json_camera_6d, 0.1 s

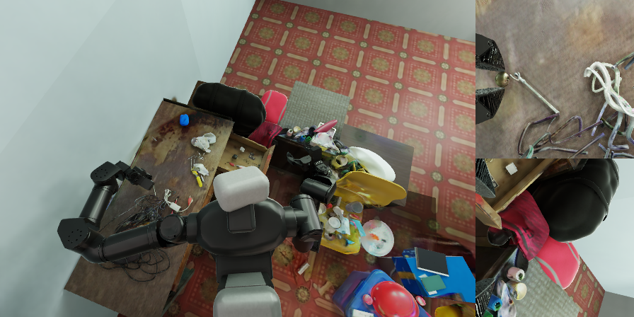R 323 -54 1109, -27 -54 79, 94 -34 9, 92. L -520 134 1145, 2 33 94, -52 81 -27, 19. Camera 1162, -1 -31 -95
{"right": {"position": [0.323, -0.054, 1.109], "rotation": [-0.223, -0.768, -0.600, 0.936, -0.341, 0.088], "gripper": 0.092}, "left": {"position": [-0.520, 0.134, 1.145], "rotation": [0.855, 0.483, -0.186, -0.518, 0.812, -0.271], "gripper": 0.019}}

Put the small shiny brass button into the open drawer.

{"right": {"position": [0.323, -0.054, 1.109], "rotation": [-0.223, -0.768, -0.600, 0.936, -0.341, 0.088], "gripper": 0.092}, "left": {"position": [-0.521, 0.123, 1.121], "rotation": [0.856, 0.484, -0.180, -0.516, 0.816, -0.260], "gripper": 0.000}}
